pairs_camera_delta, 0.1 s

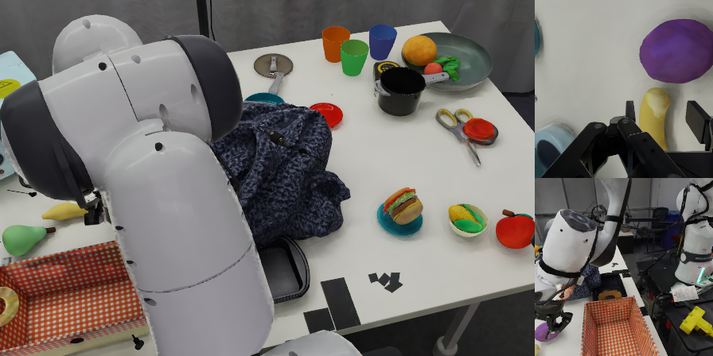R -346 40 1140, -10 21 97, 11 97 -20, 52. Camera 965, 0 -66 -75

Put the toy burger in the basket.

position x=+42 y=-22 z=-23 rotation rx=-0.5 ry=+3.4 rz=+3.0 grip=+4
